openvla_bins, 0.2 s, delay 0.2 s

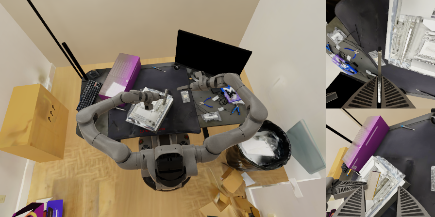R 145 -150 1383, -68 8 73, 73 -4 68, 69. L 2 -93 1442, 56 -6 83, -82 -16 55, 6. Camera 1476, -2 -46 -89

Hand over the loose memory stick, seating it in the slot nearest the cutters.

128 128 128 128 128 128 148 124 134 137 113 97 149 0
